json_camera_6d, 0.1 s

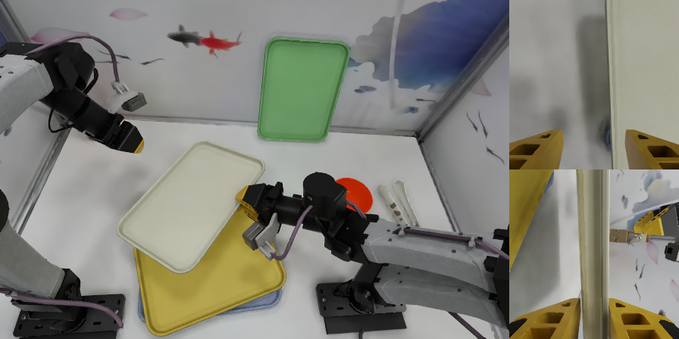R -28 67 630, -92 -16 35, -17 -64 -75, 16. L -272 -54 649, 43 46 78, 78 25 -58, 41. Camera 707, 9 -57 -82
{"right": {"position": [-0.028, 0.067, 0.630], "rotation": [-0.345, 0.750, -0.564, -0.174, -0.642, -0.747], "gripper": 0.016}, "left": {"position": [-0.272, -0.054, 0.649], "rotation": [0.458, -0.854, 0.247, 0.777, 0.250, -0.577], "gripper": 0.041}}

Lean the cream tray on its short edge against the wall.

{"right": {"position": [-0.028, 0.067, 0.631], "rotation": [-0.347, 0.750, -0.564, -0.175, -0.642, -0.746], "gripper": 0.000}, "left": {"position": [-0.254, -0.022, 0.667], "rotation": [0.496, -0.768, 0.405, 0.786, 0.200, -0.584], "gripper": 0.040}}
